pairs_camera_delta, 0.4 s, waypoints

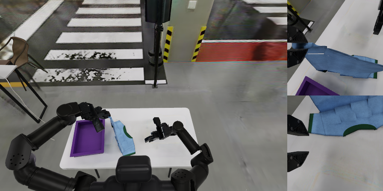R 34 377 1234, -50 53 69, 84 9 54, 34. L -253 143 1052, 29 23 93, -81 57 12, 12. Camera 1313, 0 -65 -76

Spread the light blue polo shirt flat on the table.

R: position x=-9 y=+7 z=+6 rotation rx=-0.6 ry=+1.7 rz=-0.6 | L: position x=+0 y=+0 z=+0 grip=-12
